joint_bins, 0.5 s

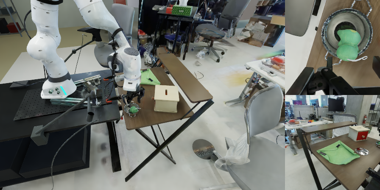R joints -7 21 -22 -135 17 154 25, 440 -256 89, 0 1 -100, 92 38 0, 65. Camera 352 -908 733, 16 74 -66, 98 -21 0

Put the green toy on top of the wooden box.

122 138 135 131 135 136 123 188
